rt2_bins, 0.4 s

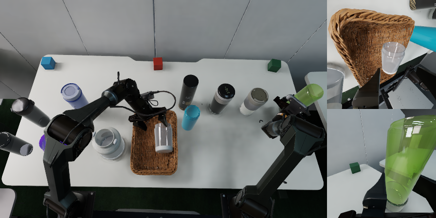R 431 -636 111, 64 -76 -11, -76 -65 0, 71. L 298 20 129, -30 -47 -83, 5 -88 47, 91. Camera 5 1 923, 42 -2 -91, 1 -100 2

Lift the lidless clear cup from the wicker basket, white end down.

0 127 127 129 128 128 128 176 127 127 126 128 127 128 22
